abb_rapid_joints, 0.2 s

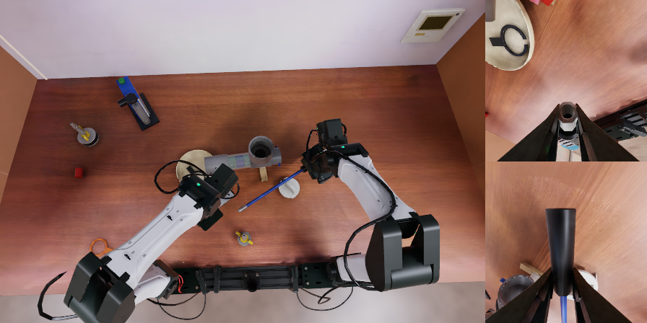R joints 5 90 57 -42 -7 66, 320 -195 84, 25 15 -96, -82 -49 -29, 22. L joints -39 82 55 -68 -12 10, 186 142 105, 7 20 -98, -75 -63 -19, 21. Camera 37 15 903, 35 0 -94, -4 -100 -1
T_ROB_R: MoveAbsJ [5.5,90.4,57.5,-41.7,-6.9,66.0], vmax, fine, tool0;
T_ROB_R: g_MoveTo 21.7;
T_ROB_L: MoveAbsJ [-39.4,82.2,55.4,-67.7,-11.6,10.2], vmax, fine, tool0;
T_ROB_L: g_MoveTo 21.5;

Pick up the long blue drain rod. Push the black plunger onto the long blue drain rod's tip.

T_ROB_R: MoveAbsJ [6.2,89.7,59.9,-41.7,-6.5,66.1], vmax, fine, tool0;
T_ROB_R: g_MoveTo 10.8;
T_ROB_L: MoveAbsJ [-47.5,99.6,68.1,-72.0,-7.9,7.7], vmax, fine, tool0;
T_ROB_L: g_MoveTo 10.3;
